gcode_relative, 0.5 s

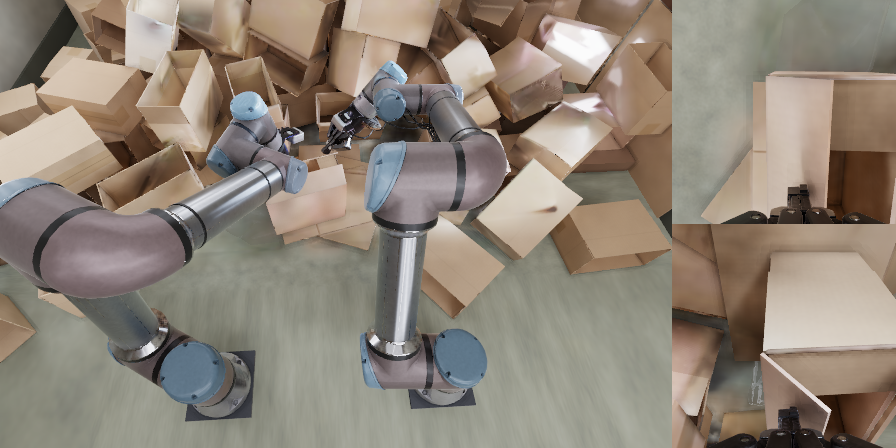R 650 -20 277, -18 65 -74, -97 -26 1, 0. L 532 93 276, 5 -20 -98, 97 26 0, 0. Camera -133 -23 1119, 52 -1 -86, -5 -100 -1

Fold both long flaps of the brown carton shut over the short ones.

T1 G91 G1 X-8.7 Y-2.4 Z-9.5 A0.0 B0.0 C0.0 S0.3
T2 G91 G1 X8.4 Y2.2 Z-8.2 A0.0 B0.0 C0.0 S0.0
